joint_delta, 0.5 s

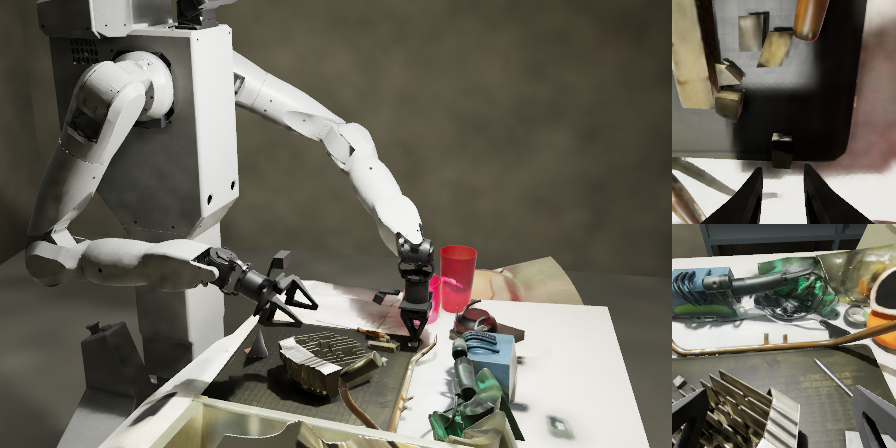R joints 30 -4 -2 126 -5 -27 -1, 447 -247 199, 93 0 -36, 0 -100 1, 89. L joints 58 24 -88 -68 -42 -35 62, 617 44 38, 2 -1 -100, -5 100 -1, 25. Camera 997 -1600 931, -31 88 -34, 94 34 0

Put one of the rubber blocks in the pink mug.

R498500501502501497499500 L490492492516484499481504
